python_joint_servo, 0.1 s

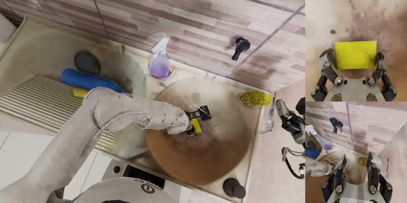R joints -69 47 73 -126 34 -9 -6, 467 -292 268, 86 40 -31, 42 -91 1, 63. L joints 171 102 -129 -72 -38 8 -9, 403 -133 -176, 22 -45 -87, -83 -56 8, 111. Camera 231 25 705, 24 9 -97, 34 -94 0
right.servo_j([-1.208, 0.818, 1.269, -2.198, 0.593, -0.161, -0.100])
right.gripper.move(0.063)
left.servo_j([2.984, 1.789, -2.252, -1.254, -0.659, 0.136, -0.163])
left.gripper.move(0.111)

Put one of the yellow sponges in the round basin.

right.gripper.move(0.062)
left.servo_j([3.012, 1.804, -2.236, -1.214, -0.658, 0.128, -0.158])
left.gripper.move(0.104)
